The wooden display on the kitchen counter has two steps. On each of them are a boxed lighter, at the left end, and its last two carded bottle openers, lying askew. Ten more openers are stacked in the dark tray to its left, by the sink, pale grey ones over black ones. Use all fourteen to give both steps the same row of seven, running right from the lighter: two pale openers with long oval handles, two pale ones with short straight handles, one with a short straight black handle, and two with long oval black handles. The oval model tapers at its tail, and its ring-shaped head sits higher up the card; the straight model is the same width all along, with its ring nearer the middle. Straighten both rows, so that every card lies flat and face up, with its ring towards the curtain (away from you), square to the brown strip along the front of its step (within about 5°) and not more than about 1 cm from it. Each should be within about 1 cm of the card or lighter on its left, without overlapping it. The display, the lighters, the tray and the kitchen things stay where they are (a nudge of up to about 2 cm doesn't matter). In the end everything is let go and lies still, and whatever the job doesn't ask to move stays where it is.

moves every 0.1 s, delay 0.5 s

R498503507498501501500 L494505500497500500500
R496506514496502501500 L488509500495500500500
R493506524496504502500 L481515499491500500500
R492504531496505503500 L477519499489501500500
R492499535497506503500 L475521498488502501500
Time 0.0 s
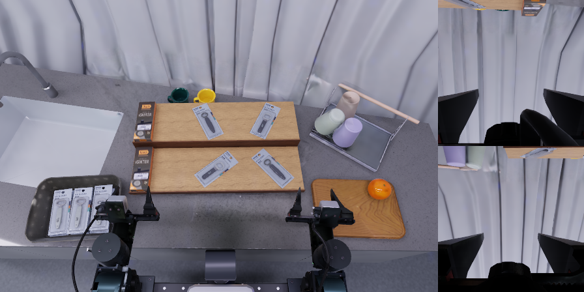C562 R566685315507503600400500507085 L437686317503510599400504502085

R492496536498506504500 L476519499489503501500
R491501535496506504500 L475516500489503502494
R491505534495505504500 L474516500489502502494
R491507534494505503492 L473516500490502503490
R490509534493505503492 L472517500490502502493
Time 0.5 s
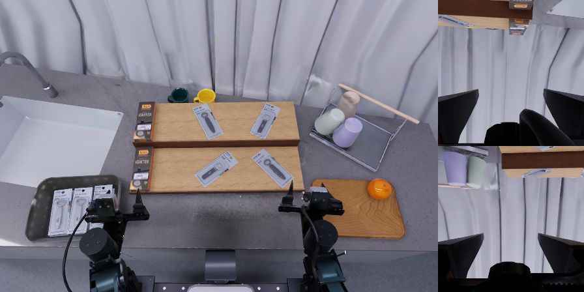C562 R563693326511519598401499511085 L426695317499527596400506497085

R490511534492506503490 L472518500489502502489
R490514533491506503494 L472518500489502502492
R490514532491505503491 L472519499488502502489
R490514532491505503493 L472521499488501501493
R490515532491505503490 L472522498487501501493
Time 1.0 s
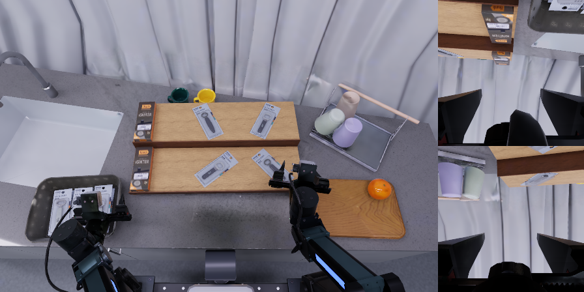C562 R560697341517529594402497518080 L413705316499545589400506496075

R490516532490505503493 L471523497487500501500
R490516531490505502493 L471523497487500501500
R490516531490505502500 L471524497487500500500
R490517530489506502500 L471523497486500500500
R490518530489506502500 L472524496486500500500
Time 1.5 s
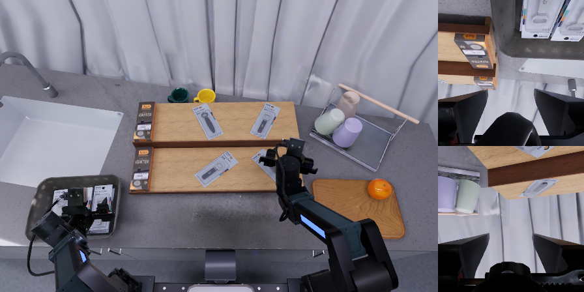C562 R555704360522544587404495527064 L398715317498564577400504495058

R491518529489505502500 L473524496486500499500
R491519529489505502500 L473524495486499499500
R491518530489505502500 L476524496488499499500
R491519529489505502500 L479526496489500499500
R492519526489505502500 L488519496492500498500
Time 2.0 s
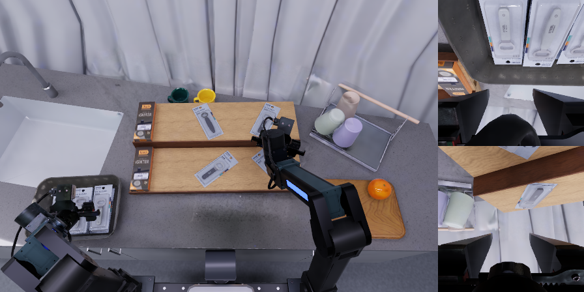C562 R551710376526557578407495535057 L383726317496579562400500493057

R493518521490504502500 L496511497496500499500
R495516516492504501500 L501506498
R498511508495502500500 L502504498
R499511506495502500500 L502503499
R498510508496502500500 L502503499
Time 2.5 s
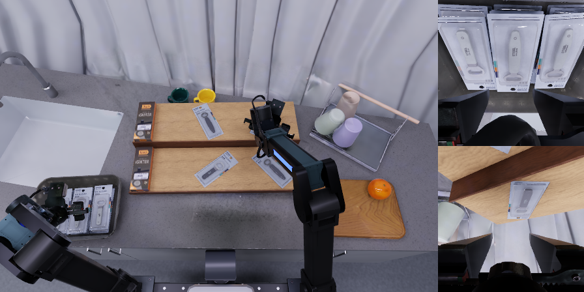C562 R547716391529568568409496542057 L371735316495588548400499492057

R498512508496502500500 L502503499
R498512505496501500500 L502503499
R498511505497501500500 L502502499
R499510505497501500500 L501501499
R499509504497501500500
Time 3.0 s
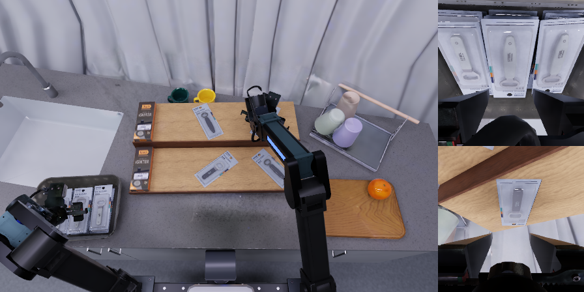C562 R545720398530574561411498546057 L370737316495589546400498491057

R500509502497501500500
R500510502
R500509501
R500507500
R500505500
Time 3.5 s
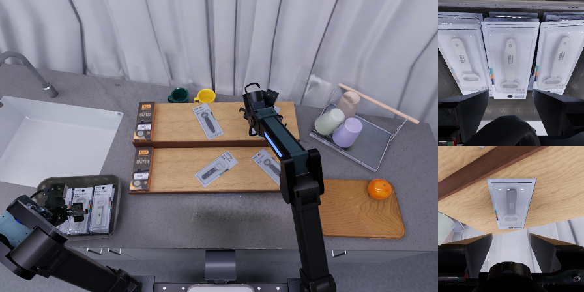C562 R544723401530576558412499547057 L371738316495589546400499492057

R500505500
R500505500
R501504499
R501502500
hold
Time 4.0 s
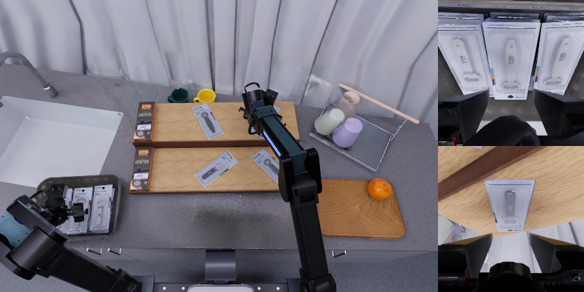C562 R544724402530577557412499547057 L371738316496589546400499492057

hold
hold
hold
hold
R500502500 L500502501
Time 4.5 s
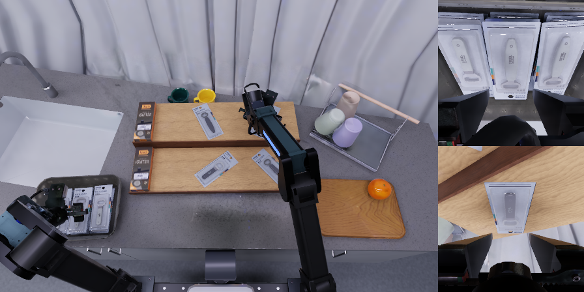C562 R544725402530577556412500548057 L371738316496589546400499492057

R500505499 L500505501
R500515498 L499514501500501500500
R500524497 L499522502
R499525498 L500523502
R499520500 L499518502
R498512501 L498512502
R499509501 L499509502
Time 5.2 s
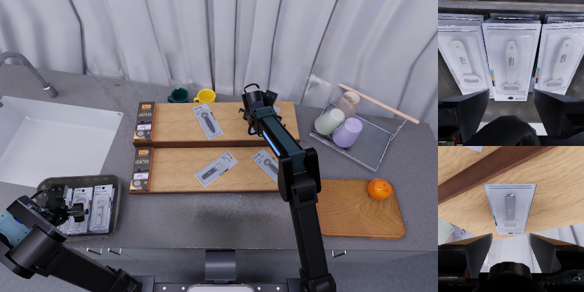C562 R544727401530577556412500548057 L371740316496589546400500492057

R499505500500500500460 L500505501500500501460
R499504499499500500460 L500503500500500501460
R498505498499500500460 L501502499499500500460
R498505497499500500460 L501502499499500500460
R499505497499500500460 L501502499499500500460
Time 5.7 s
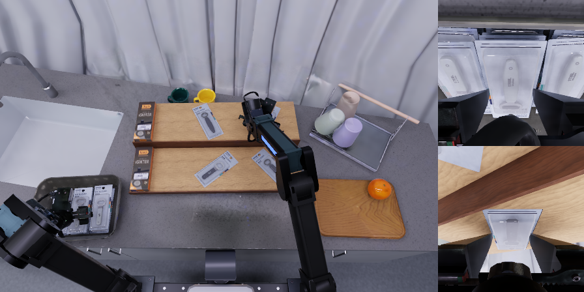C562 R544735401530577556412500548057 L371748316497589545400500493057

R499505497498500500460 L502502499499500500460
R499497497 L501494499
R499489497 L501486498
R499483497 L501480499
R499477498 L498478501
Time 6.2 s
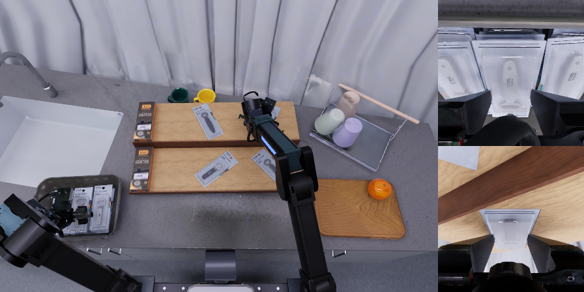C562 R544735402531577557412499548049 L370748317496589546400499493048

R498479502 L498485501
R499484503 L498493500
R499489503 L498497500
R498490503 L497497501
R498490504 L498497501
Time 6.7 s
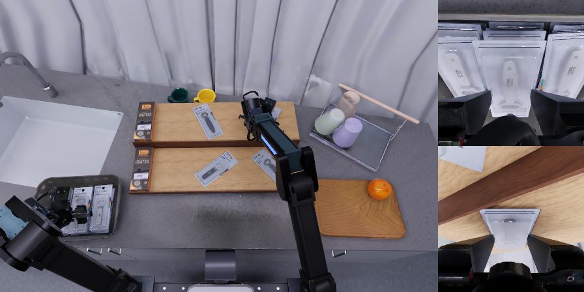C562 R544733400531579554413501548049 L371743316497589545400500493048

R499492503 L497497501
R499494502 L497497501
R500496502 L498498501
hold
hold
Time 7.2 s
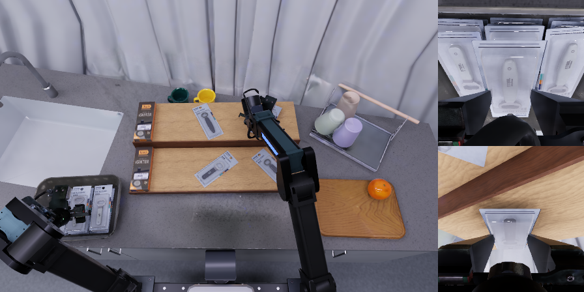C562 R544731400531578554413501548049 L371742316497589545400500493048

hold
hold
R497494500501498500490 L501492502
R493487499501496500490 L503486504
R480487498500489500490 L512483514
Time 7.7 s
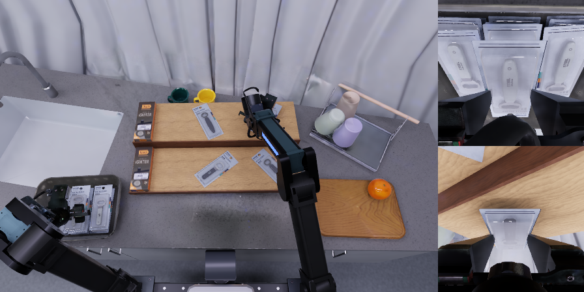C562 R544730401530578555412500548049 L371741316496589545400499493048

R468493496499483500490 L519485521
R461501494499479499490 L524488526
R460502494499478499490 L524490527
R461500496500479500490 L522492526499499498490
R462499496500479500490 L522493527
R468510497500482500490 L522494527
R475520497500486499490 L522494527
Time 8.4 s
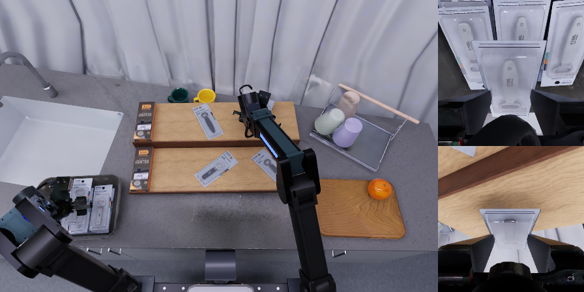C562 R534725400520577560405500532049 L377734324496589546400498496049

R487525498500492499490 L521493527
R496527498499496499490 L522493527
R499521499 L522494527
R500516500 L522495527499499499490
R500511500 L521496526
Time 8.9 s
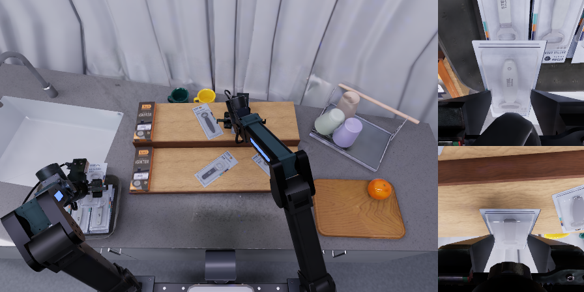C562 R518726400502577564400499504049 L388730337497589546400499497049

R500508499 L522496526
R500506498 L522497527
R500506499 L522498527
R501506499 L521499527499499499490
R501506498 L521501526
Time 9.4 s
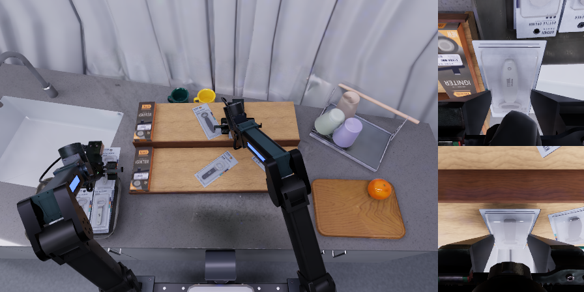C562 R516733400501577564400500501049 L399726351498589546400499498049

R501505499 L521503527
R501503499 L522504527
L521503527
L521503527
L521504527
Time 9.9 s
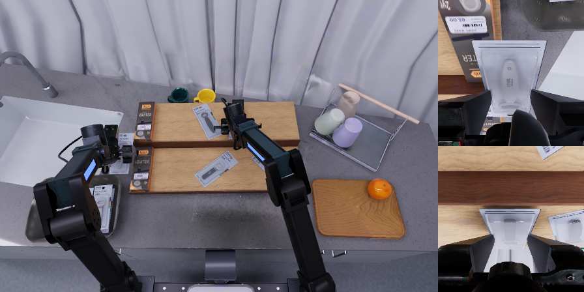C562 R516734400500577564400500500049 L411724364499589546400499499049

L521504527499499500490
L521504527
L521504527
L521505527
L521505526498499500490
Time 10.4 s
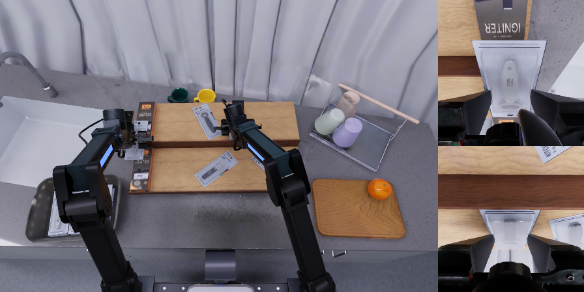C562 R516735400500577563400500500049 L422724378499589546400499499049

L520505526
L519506524
L512507514
L507515507
L502520506
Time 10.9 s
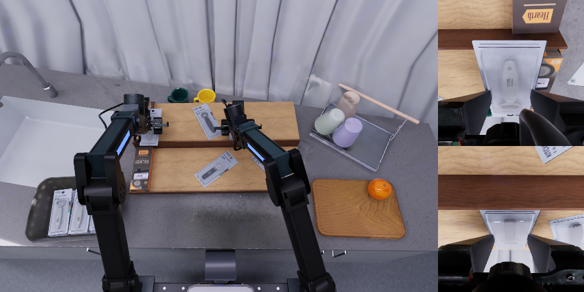C562 R516735399500577563400500500049 L434723392500588547400500500049

L503522507
L502515506
L501512504
L500512503
L499514501
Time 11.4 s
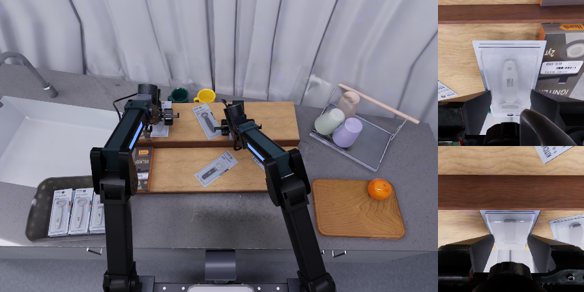C562 R516735399500577563400500500050 L440726400500589545400500500049

L498515500
L498511500
L498511501
L498512501
L498512500
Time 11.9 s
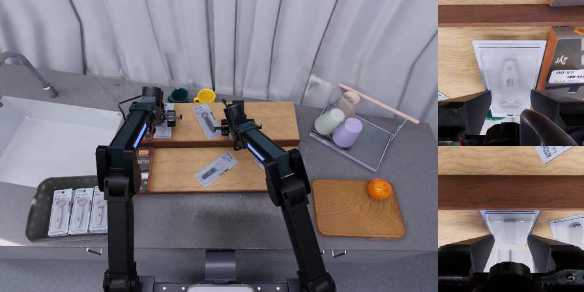C562 R516735399500577563400500500050 L442731401500589545400500500049

L498509500
L498506500
L498506500
L498506500
L498505501
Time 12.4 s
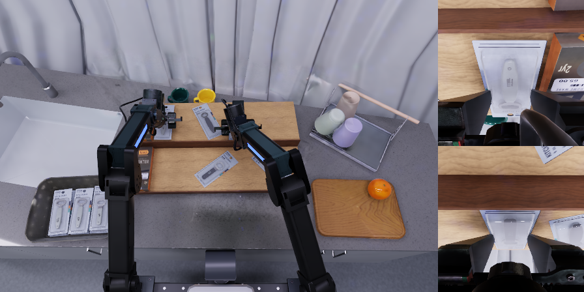C562 R516735399500577563400500500050 L442733401500589545400500500049

L499505500
L499503500
hold
hold
hold
hold
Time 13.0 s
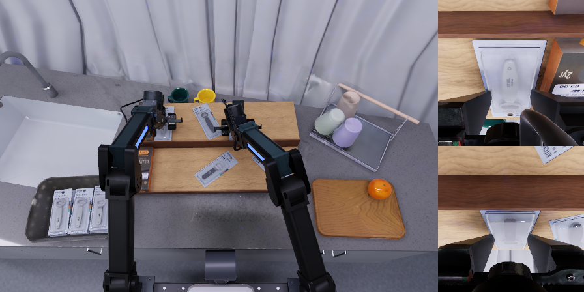C562 R516735399500577563400500500050 L441735401499589545400500499049

hold
hold
R500500501500500500514 L500500500500501500514
R500500501500500500507 L500500500500501500508
R500500500500500500505 L500500500500501500506
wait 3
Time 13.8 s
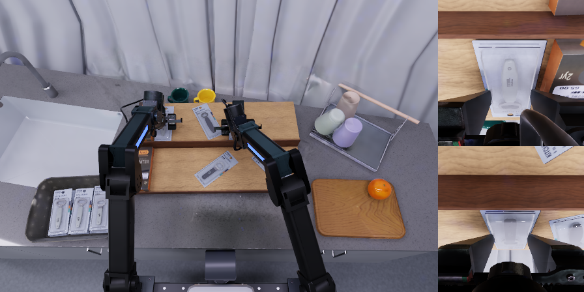C562 R516735399500577563400500500051 L441735401499589545400500499049

hold
R500494500 L500492499
R500487499 L500485499
R498474499 L499472497
R495465500500498501500 L497461497
